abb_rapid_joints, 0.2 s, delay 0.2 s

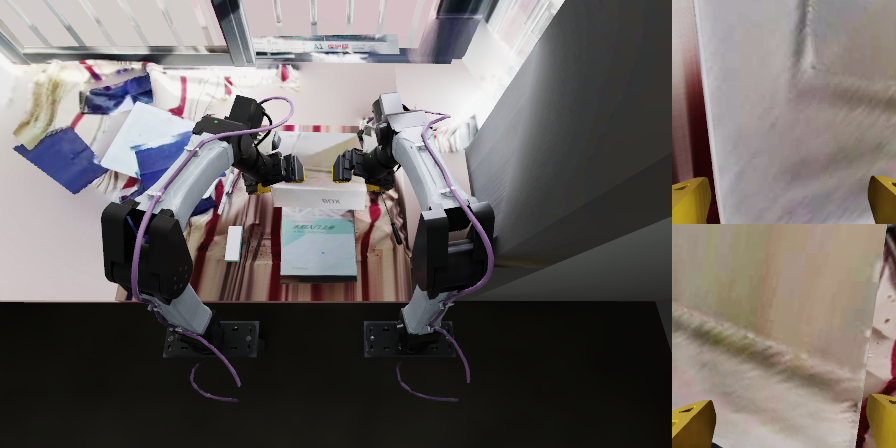R joints 10 105 86 -65 -25 11, 345 -99 129, 3 43 -90, 0 -90 -43, 74. L joints -15 103 82 -58 23 -23, 344 68 124, 8 -43 -90, 8 -90 43, 75. Camera -38 -43 863, 35 -2 -94, 0 -100 2
T_ROB_R: MoveAbsJ [9.8,104.9,86.0,-64.7,-24.9,11.5], vmax, fine, tool0;
T_ROB_R: g_MoveTo 74.2;
T_ROB_L: MoveAbsJ [-15.3,103.3,82.4,-57.8,23.1,-23.1], vmax, fine, tool0;
T_ROB_L: g_MoveTo 75.4;

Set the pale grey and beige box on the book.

T_ROB_R: MoveAbsJ [13.4,91.8,71.6,-59.6,-32.3,12.6], vmax, fine, tool0;
T_ROB_R: g_MoveTo 74.0;
T_ROB_L: MoveAbsJ [-21.1,87.3,67.0,-49.4,26.6,-30.4], vmax, fine, tool0;
T_ROB_L: g_MoveTo 74.3;
